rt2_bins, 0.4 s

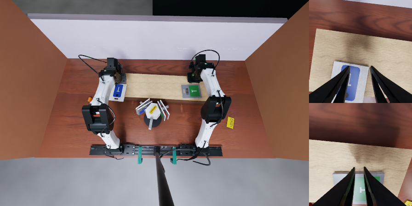R 489 -247 111, 24 1 -97, 7 -100 1, 20. L 468 263 140, 43 0 -90, 8 -100 3, 44. Camera 23 32 896, 34 -1 -94, 1 -100 1

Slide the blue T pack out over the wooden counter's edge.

0 128 128 128 128 128 128 204 105 124 135 105 103 176 141
